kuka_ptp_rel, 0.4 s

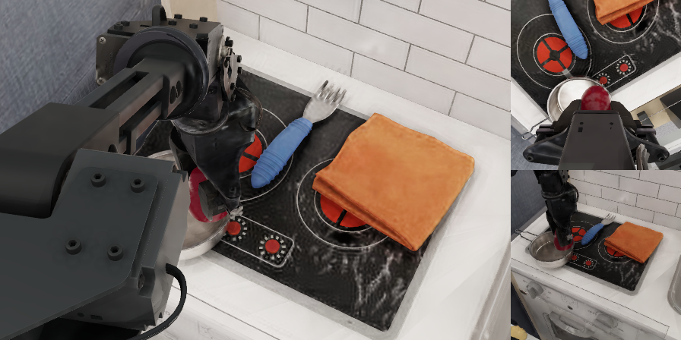R joints 20 7 31 1 52 51, 261 97 69, -1 0 -100, -53 -85 1, 36. Camera -10 -100 607, 47 26 -84, 49 -87 0

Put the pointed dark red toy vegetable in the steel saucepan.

PTP_REL {A1 2.47, A2 0.40, A3 0.24, A4 -0.03, A5 -0.63, A6 2.53}
GRIP(0.0)
